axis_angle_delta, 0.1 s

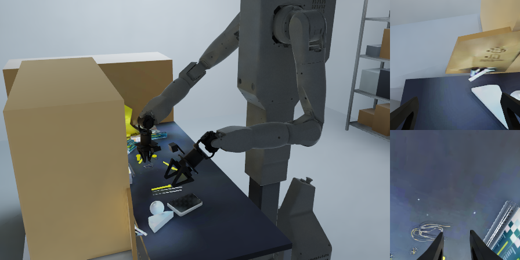R 556 -255 73, 1 0 -100, 96 30 1, 27. L 603 279 224, 80 5 -59, -4 -99 -14, 89. Base. Camera 985 1445 869, -36 -87 -34, -92 38 0

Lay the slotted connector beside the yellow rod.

right position: 0.3 -4.1 -0.3; rotation: -0.01 0.03 -1.00 14.5; gripper: 2.9
left position: 0.0 0.0 0.0
base: 0.0 0.0 0.0
